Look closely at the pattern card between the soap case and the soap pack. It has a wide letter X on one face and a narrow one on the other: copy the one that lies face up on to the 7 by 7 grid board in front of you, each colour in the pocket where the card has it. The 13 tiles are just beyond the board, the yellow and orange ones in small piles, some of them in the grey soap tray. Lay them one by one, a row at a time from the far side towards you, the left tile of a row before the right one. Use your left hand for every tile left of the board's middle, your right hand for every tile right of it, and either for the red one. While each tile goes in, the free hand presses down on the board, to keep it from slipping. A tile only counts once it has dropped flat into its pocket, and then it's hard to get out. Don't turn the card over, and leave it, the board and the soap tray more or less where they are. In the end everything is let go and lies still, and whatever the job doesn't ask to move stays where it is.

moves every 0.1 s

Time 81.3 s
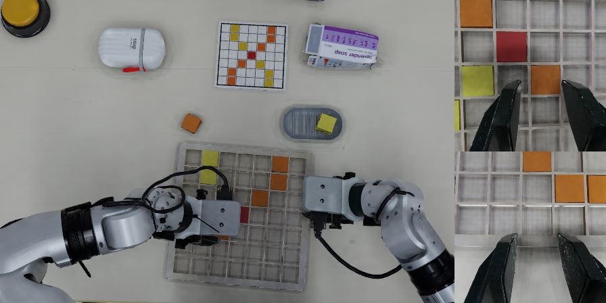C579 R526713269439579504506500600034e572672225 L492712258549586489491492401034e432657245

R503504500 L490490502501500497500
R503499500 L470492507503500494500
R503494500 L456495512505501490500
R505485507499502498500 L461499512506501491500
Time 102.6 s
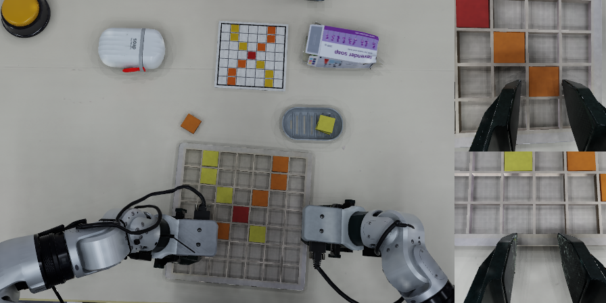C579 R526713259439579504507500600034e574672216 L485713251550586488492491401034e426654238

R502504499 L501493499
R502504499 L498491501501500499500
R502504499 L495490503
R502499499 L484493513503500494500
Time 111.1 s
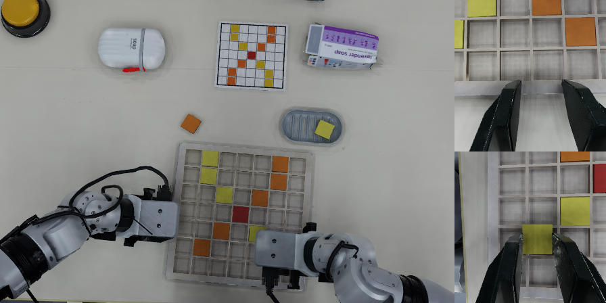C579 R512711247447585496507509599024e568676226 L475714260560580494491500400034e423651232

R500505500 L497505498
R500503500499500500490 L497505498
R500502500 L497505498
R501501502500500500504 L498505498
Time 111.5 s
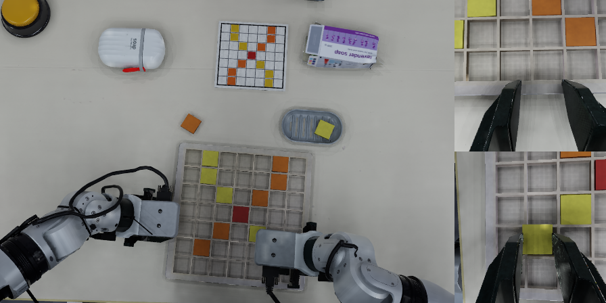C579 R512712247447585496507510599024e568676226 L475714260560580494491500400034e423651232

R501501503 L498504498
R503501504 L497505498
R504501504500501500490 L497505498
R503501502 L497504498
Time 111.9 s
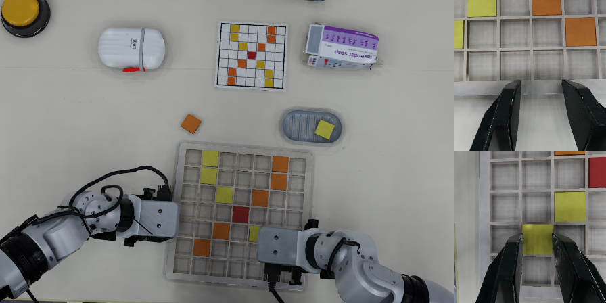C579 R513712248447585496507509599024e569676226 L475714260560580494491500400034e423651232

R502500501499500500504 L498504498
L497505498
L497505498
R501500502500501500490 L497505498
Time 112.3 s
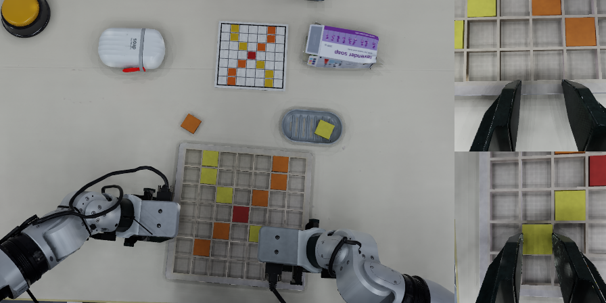C579 R513712248447585496507509599024e569676226 L475714260560580494491500400034e423651232

R501500502500501500504 L498504498
L498504498
R501500501500500500490 L497505498
L497505498
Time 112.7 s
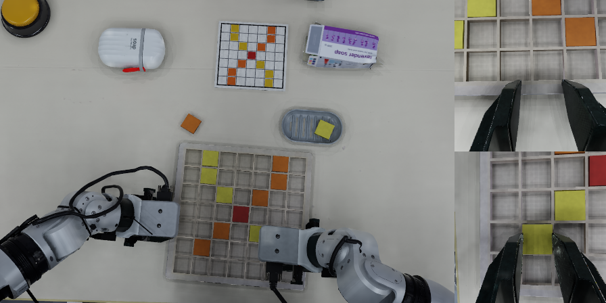C579 R513712248447585495507510599024e569676226 L475714260560580494491500400034e423651232

R501500500500500499504 L497505498
L497505498
L497505498
R500500499500500500490 L497505498
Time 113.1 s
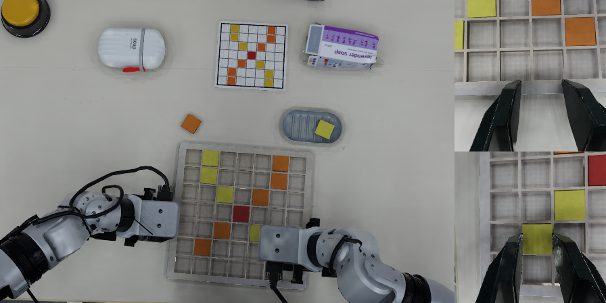C579 R513712249447585495507510599024e569676226 L475714260560580495491500400034e423651232

R500500499 L497504498
R500500499500500500514 L497504498
R500500500500500500510 L497505498
R499497499500500501505 L497505498
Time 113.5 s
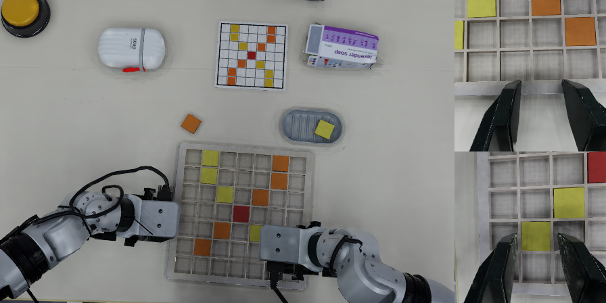C579 R514712249448585496508510599034e569675226 L475714260560580495491500400034e423651232

R498494499 L497504498
R503492502 L497504498
R507491504502500502500 L497505498
R521493511505500505500 L497500498
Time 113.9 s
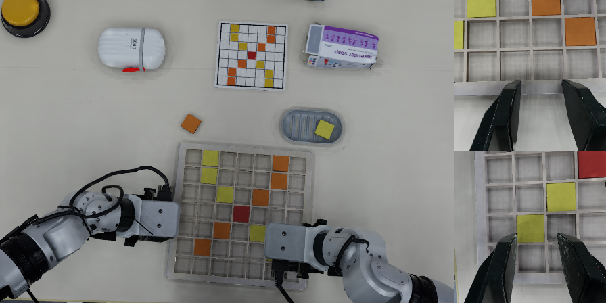C579 R517711250447585498509508599034e571674224 L475714260560580495491500400034e423651232

R531495516508499508500 L497496498
R529497519508499507500 L498490504499494502500
R519497519509499506500 L502485510499490501500
R508499512505499504500 L506487526499480502500
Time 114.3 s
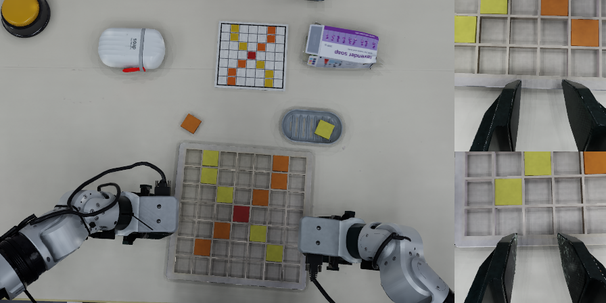C579 R526711254442581504508501600034e576669215 L475711263558582499499499400034e423650233

R503502505502500502500 L507493538497471504500
R500501502 L507498549496462506500
L505500555495456507500
L502501557495454508500
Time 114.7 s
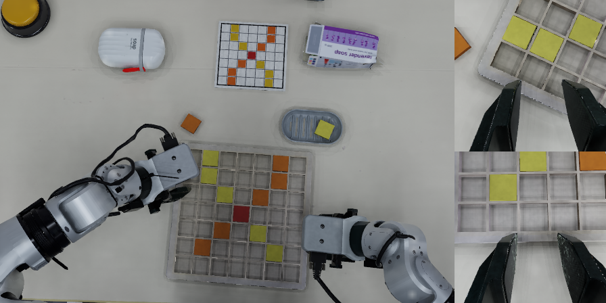C579 R526711255442581505508500600034e576669214 L479710280549585521542498409034e429654242

L501501557494454508500
L499500551495458507500
L498499545496462506500e539515525
L496499531497474505500
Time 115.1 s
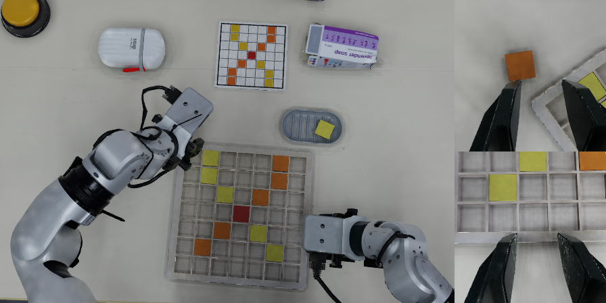C579 R526711255441581505508500600034e576669214 L481711297529589534579498439034e441661252

L496499521498484503500
L494499512500492502500
L499500506501497500500
L501498503
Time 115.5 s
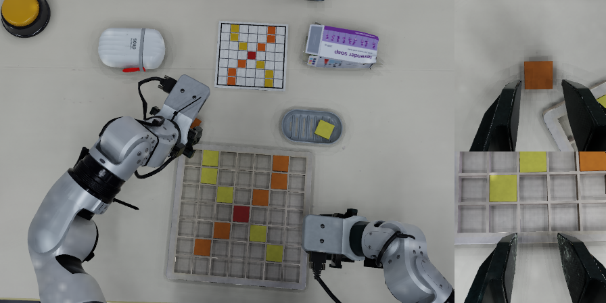C579 R526711255441581505508500600034e576669214 L479712300523591535585499448034e445662254

L502497503
L502496503
L502496503
L502496503
L502496503
L502496502
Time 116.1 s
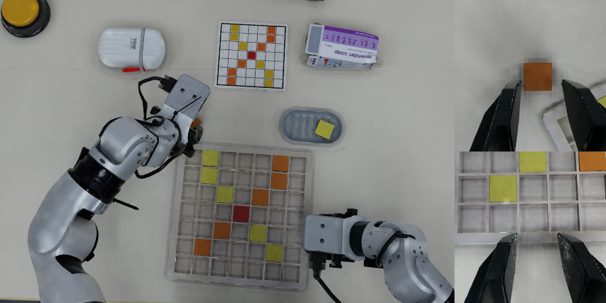C579 R526711255441581505508500600034e576669214 L480712301523590536585499448034e445662254

L502497501
L501498501
hold
hold
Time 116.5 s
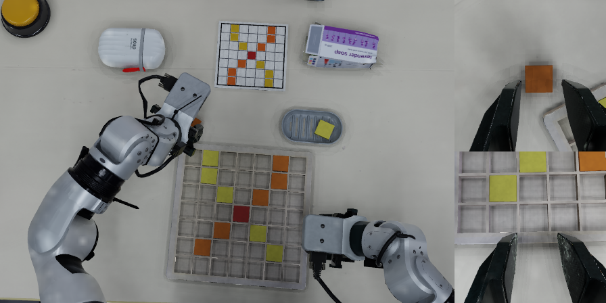C579 R526711255441581505508500600034e576669214 L480711301523590537585499448034e445662254

hold
hold
R501500501500499500500 L501500500
L500500502
R501501501 L500502503500499500500
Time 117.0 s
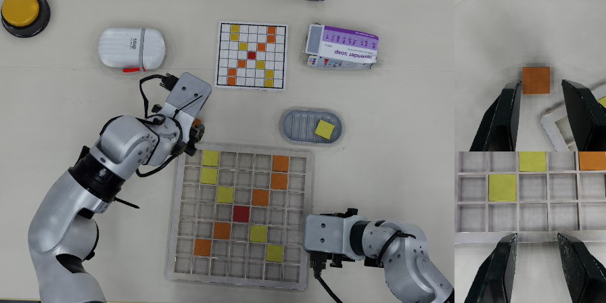C579 R526711255441580505508500600034e576669214 L481711301524590536585499447034e445661254

R500502501 L498505504
R500505501 L498508502
R500508501 L497510501
R500508501 L498510500
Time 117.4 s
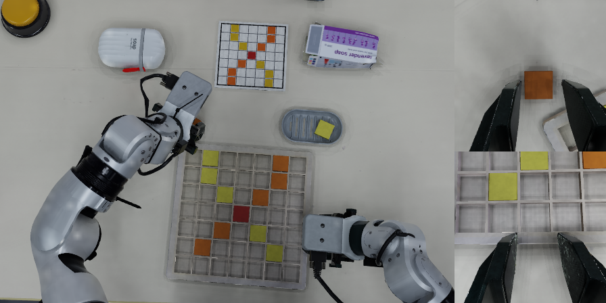C579 R526713255440580504508501600034e575670214 L481713302524590537585499448034e446662254

R501507501 L498509500
R501505501 L498506500
R502505500 L497505499
R502504500 L497504499
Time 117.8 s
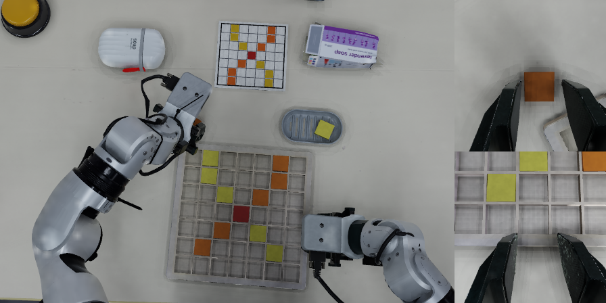C579 R525713255439579504506500600034e575670214 L481714302524590537585499448034e446662254

R503504499 L498503499
R503504499 L498503500
R503504499 L498503499
R503505499 L498502500
R503504499
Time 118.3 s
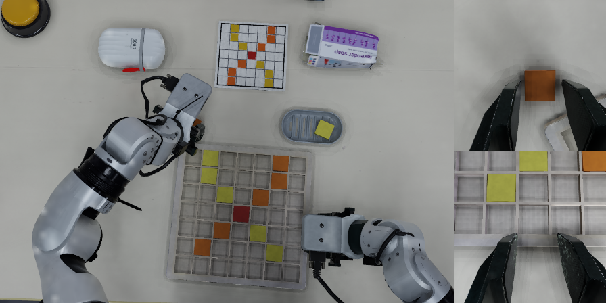C579 R525713255439579504506500600034e575670214 L480714302524590537585499448034e446663254

R503504499
R503504500
R503505499
R503505499 L500500500500500501483
R503504499 L500500500500500501483
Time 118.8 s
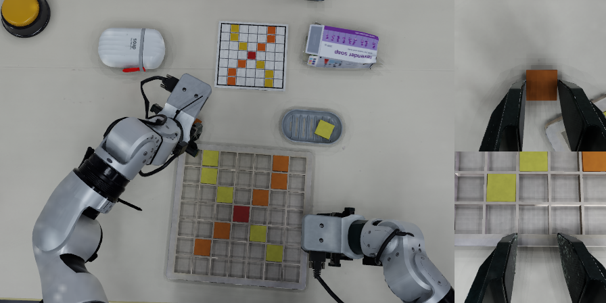C579 R525713255439579504506500600034e575670214 L480715302523590537586499448025e446663254

R503504499 L500500500500500500491
R503504499 L500500500500500500493
R503504500 L500496500500500500493
R503505499 L500492500500500500493
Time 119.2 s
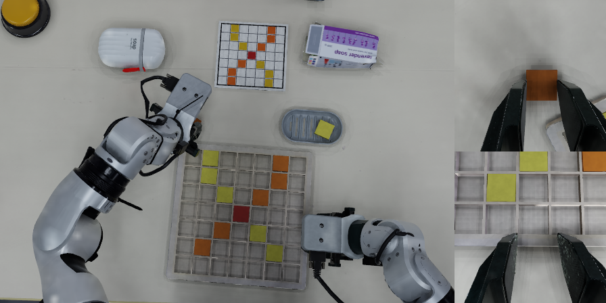C579 R525713255439579504506500600034e575670214 L480714302522590537586500448025e446662254

R503505499 L500488497500501500490
R503504499 L502485495500503499490
R503504499 L504489480500511498490
R503504500 L506493468499517497490
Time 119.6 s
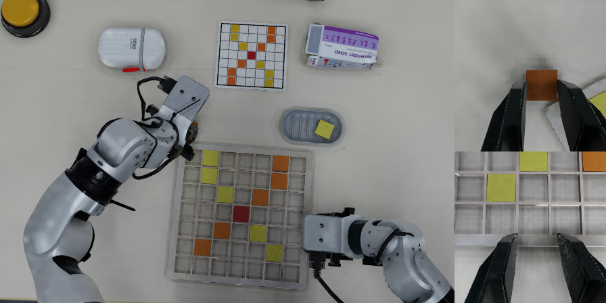C579 R525713255439579504506500600034e575670214 L479711299524590536582501443025e443661253

R503505499 L509497450499527495490
R503505499 L512498438498533495490
R503504499 L512499429499538495490
R503504499 L515498424499541494490
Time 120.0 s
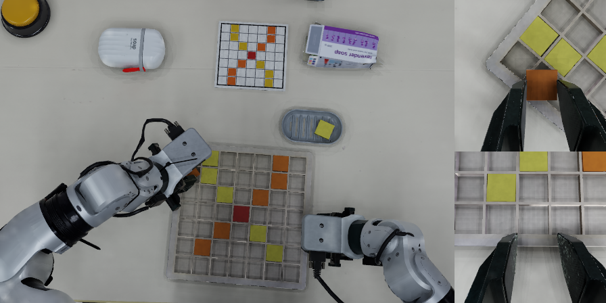C579 R525713255439579504506500600034e575670214 L480710277539590521555495417025e432659244

R503504499 L514499423499542494490
R503505499 L514499423498542494490
R503504499 L512499430498537495490
R503504500 L509500436498533495490
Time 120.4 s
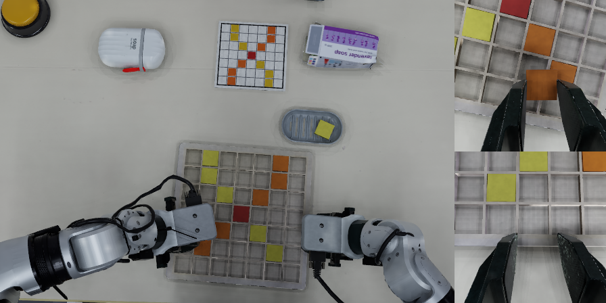C579 R525713255439579504506500600034e575670214 L484710253549587499511492401025e426654237

R503504499 L507500452498524496490
R503505499 L505501464498517497490
R503504500 L503503479498509498490
R503504499 L500505487498504499490
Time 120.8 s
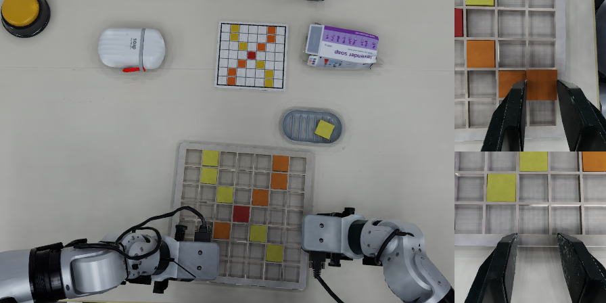C579 R525713255439579504506500600034e575670214 L486710244550586489492492401025e425653235

R503505499 L500506493
R503504499 L499506494
R503504499 L499505495
R503504499 L500503494
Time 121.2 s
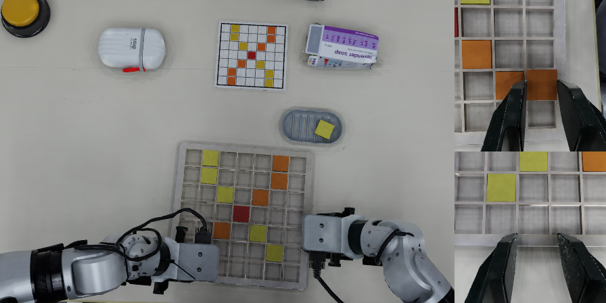C579 R525713255439579504506500600034e575670214 L486711243550586489491493401025e425654235

R503504499 L500503495
R503504499 L500502494
R503504500 L499502495
R503504499 L499502496
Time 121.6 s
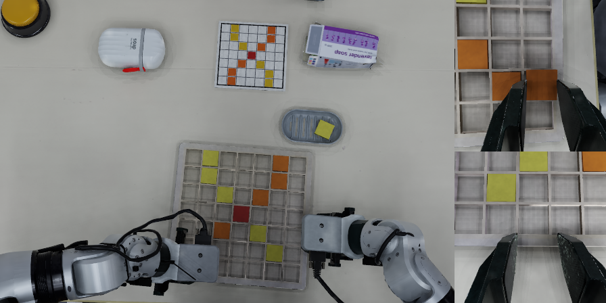C579 R525713255439579504506500600034e575670214 L486711243550586488491491401025e425654235

R503505499 L500501497
R503504500
R503504499
R503505499
R503504499 L501500499
R503504499 L502501499500499500490
R503504499 L502502499
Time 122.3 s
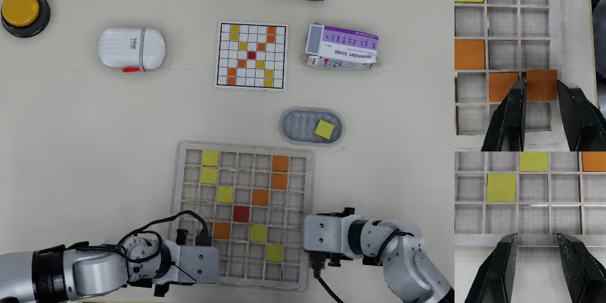C579 R525713255439579504506500600034e575670214 L486712242550586488492491401025e425655235

R503505500 L501503500
R503504499 L500504500
R503504499 L500504501
R503504499 L500503502
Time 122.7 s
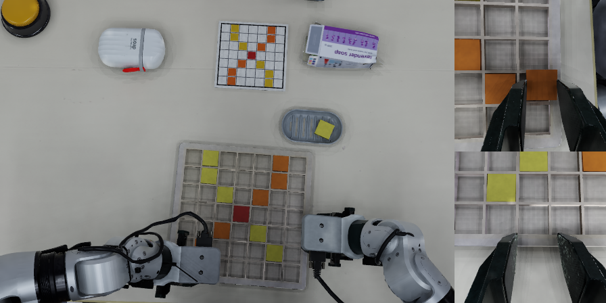C579 R525713255439579504506500600034e575670214 L486713242550586488492490401025e425656235

R503504499 L500502502
R503504499 L499501503
R503505499 L499501504
R503505499 L498501504
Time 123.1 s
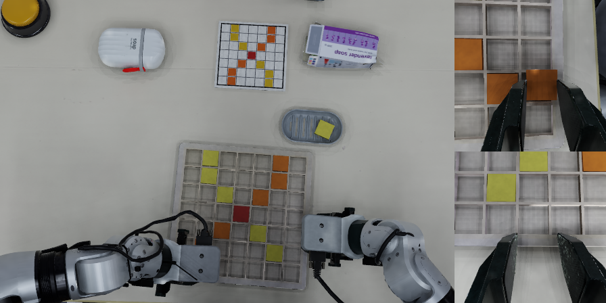C579 R525713255439579504506500600034e575670214 L486713242551585488492490401025e425656235

R503504499 L497501505
R503504499 L497501505
R503504500 L497501504
R503504499 L497501504
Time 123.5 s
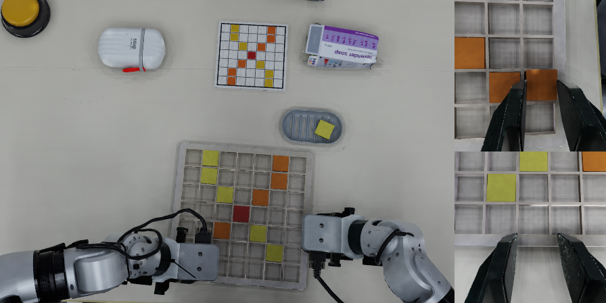C579 R525713255439579504506500600034e575670214 L486713243551585488492490401025e425655235

R503505499 L497500503e500495503
R503504499 L499500502e500495503
R503504499
R503505499
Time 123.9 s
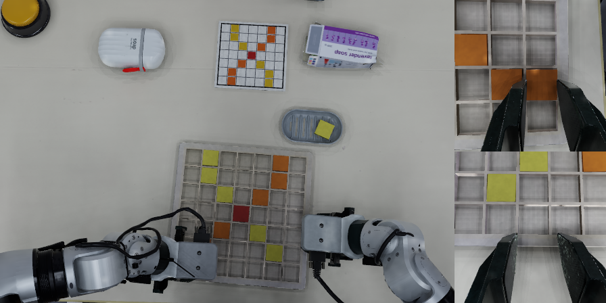C579 R525713256439579504506500600034e575670214 L485713243550586488492491401025e425654235

R503505499
R503504499
R503504499
R503505499 L499500501500500500514
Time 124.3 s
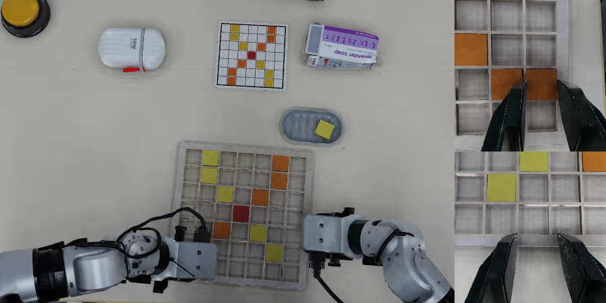C579 R525713256439579504506500600034e575670214 L485713243551585488492491401026e425654236

R503504499 L499500501500500500510
R503504499 L500497502501500500506
R503504499 L500494504
R503504499 L497491509
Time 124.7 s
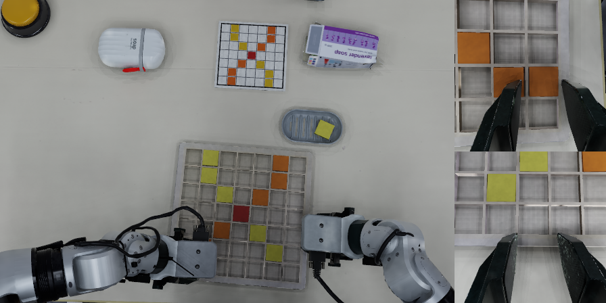C579 R525713256439579504506500600034e575670214 L485713244550586489493491401033e424653235

R503504499 L494489510502500498500
R503500499 L484492526503500494500
R503495499 L475495542506500491500
R504489508499502498500 L477499542507501492500
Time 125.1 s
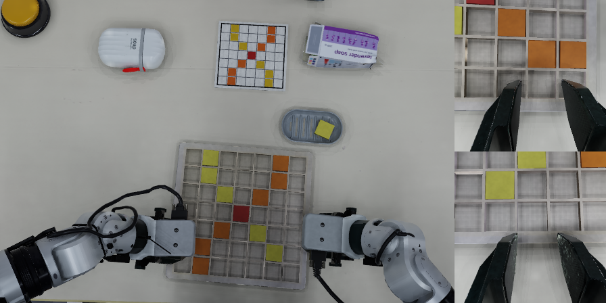C579 R526712256441580505508500600034e575670216 L478711253555583492495495400033e422649232

R505483517499503498500 L484501532506502493500
R508486536498508496500 L493502517504502496500
R513493550497512494500 L497502508502501498500
R516501563496516492500 L500500502
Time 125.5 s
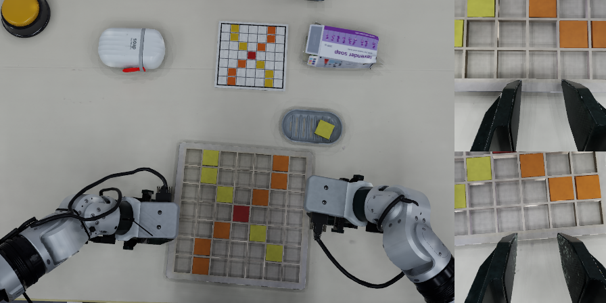C579 R528707271445583511517499599034e573669227 L475712259559581495494499400033e422649232

R519506566494518491500
R521507564495518490500
R522507560495517490500
R518508542496512493500
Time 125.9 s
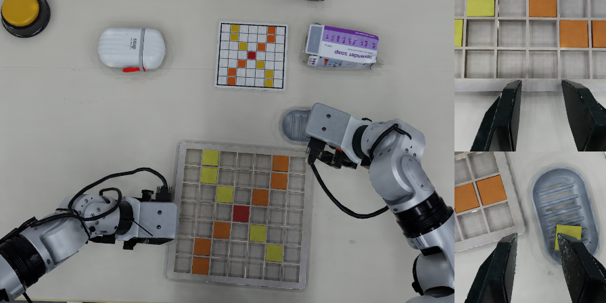C579 R532708294455588516535501594034e566667244 L475712259559581495493498400033e422649232

R514508527498508495500
R509506513499504496500
R504501509501501497500
R502499506
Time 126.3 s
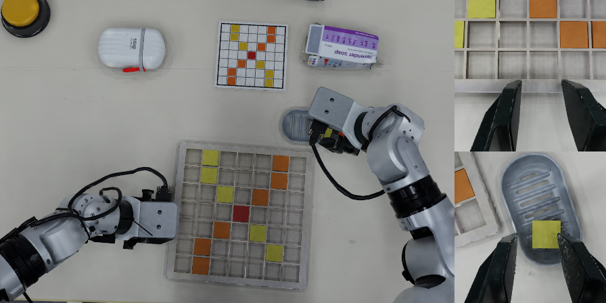C579 R534711297458590515540503592034e563667248 L475712259559581495493499400033e422649232

R501497505
R501496505
R501495505
R501495505
R501495505
R501496505
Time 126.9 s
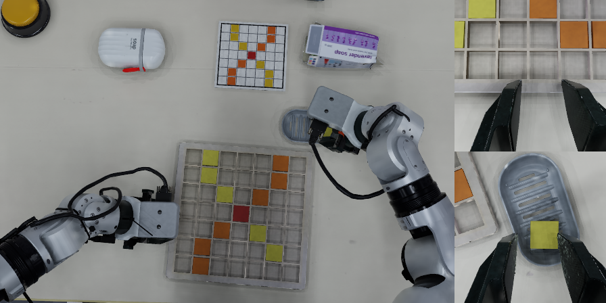C579 R535711298459590516540502592034e563667248 L475712259559581495493499400033e422649232

R501497503
R500498502
hold
hold
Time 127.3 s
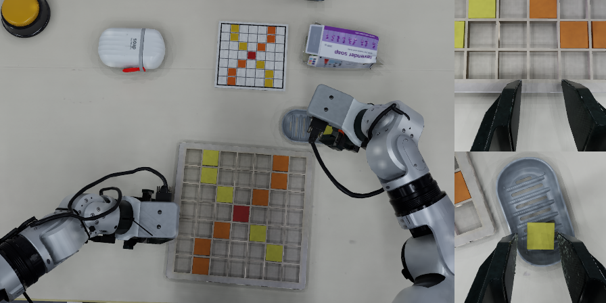C579 R534710299459590516539501592034e563666248 L475712259559581495493499400033e422649232

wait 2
R501500501 L499500501
R501500503 L498500501
R502502503500501500500 L498502502
R501504503 L499504502
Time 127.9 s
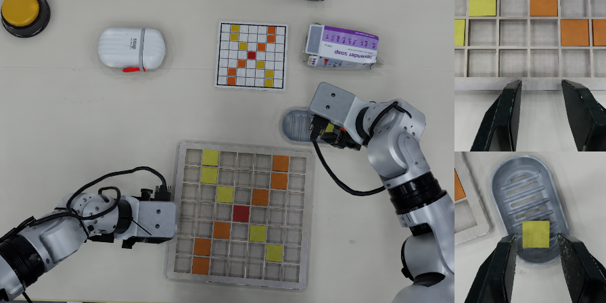C579 R535710300460590517540501592034e562666248 L475712260559581495493499400033e422649231

R499507502 L500506501
R499508501 L500508500
R499507500 L500508499
R499507499 L500507499
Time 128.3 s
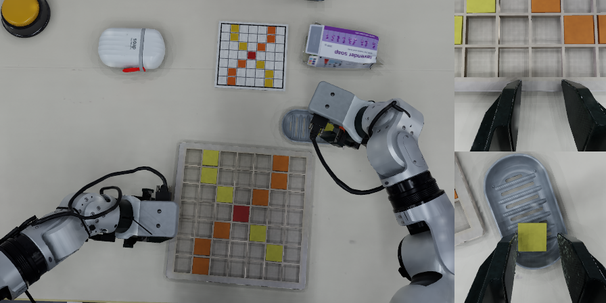C579 R535712300460590518540500591034e562666249 L475714260559580495492500400033e423650232

R499506498 L500505499
R499504498 L499505499
R499503498 L498505498
R499503498 L498504498
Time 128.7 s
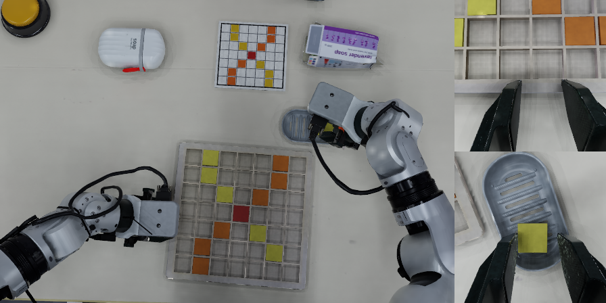C579 R535713300459590517540500591034e561667249 L475714260560580495492500400033e423651232

R499503498 L498504498
R500502499 L498505498
L498505498
L498505498
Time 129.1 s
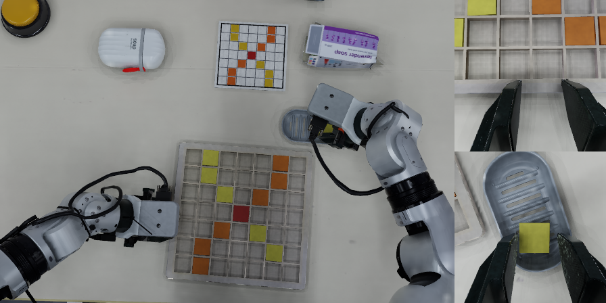C579 R535713300459590517540501592034e561667249 L475714260560580495492500400033e423651232

L498505498
L498505498
R500500500500500500484 L498505498
R500500500500501500484 L498504498
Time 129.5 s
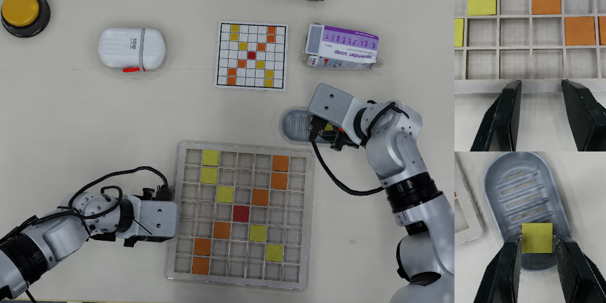C579 R535713300459590517540501592025e561667249 L475714260560580495492500400033e423651232

R500500500500501500491 L498505498
R500500500500500500493 L498505498
R500495500500500501493 L498505498
R499491500500500501493 L498505498
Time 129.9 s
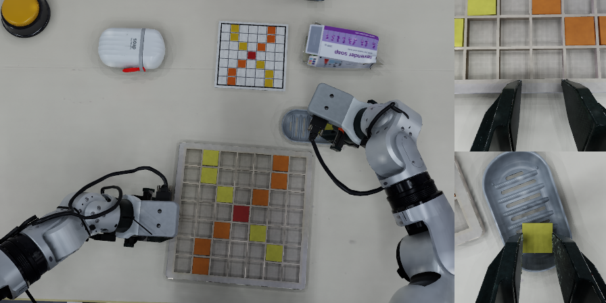C579 R535713300460590517541501591024e561667249 L475714260560580495492500400034e423651232

R499486500 L498504498
R500482501 L498505498
R497485496 L498505498
R494490490500498501490 L498505498
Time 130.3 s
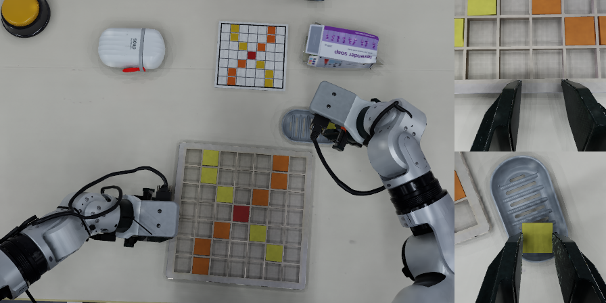C579 R535709299460590517541501591024e563666248 L475714260560580495492500400034e423651232

R488494475500495502490 L498505498
R484496463499493503504 L498505498
R477495450499491504500 L498505498
R472493443500489505490 L498505498
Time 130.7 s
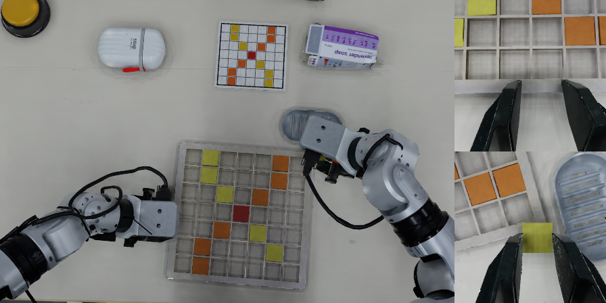C579 R530709284456589511532505594024e567669240 L475714260560580495492500400034e423651232

R470493436500488505490 L498504498
R469493433500488505504 L498505498
R470494434500488504500 L498505498
R471496435499488504490 L498505498
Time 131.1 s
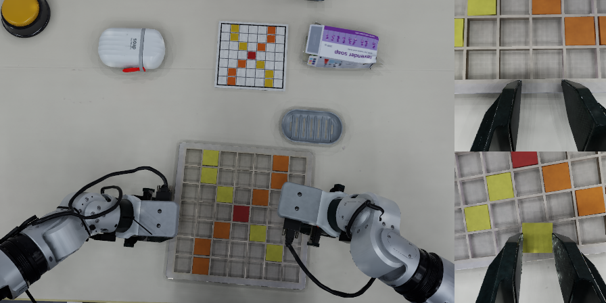C579 R520708260450587503518507598024e570673231 L475714260560580495492500400034e423651232

R474499440498488504490 L498505498
R485500464498493502504 L498504498
R494500484499497501500 L498505498
R498500494499499500490 L498504498
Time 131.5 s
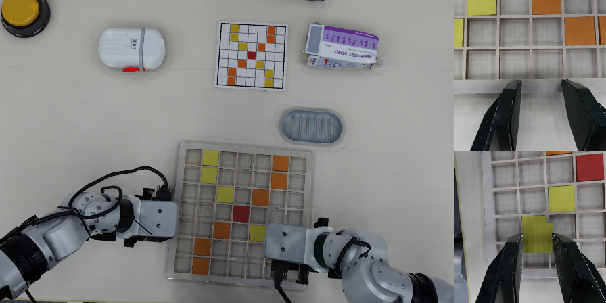C579 R516708249448586498511509599024e570675227 L475714260560580495492500400034e423651232

R498500496 L498505498
R498500495499499501504 L498505498
R498500496 L498505498
R498499497500499501490 L498505498
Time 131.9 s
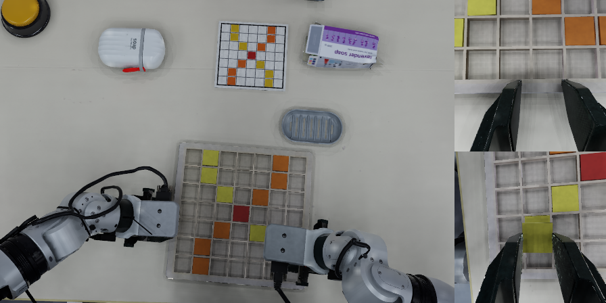C579 R515708248448585497511510599024e570675227 L475714260560580495492500400034e423651232

R499499499 L498505498
R499499498501499500504 L498504498
R499499498 L498505498
R499499498500499500490 L498505498
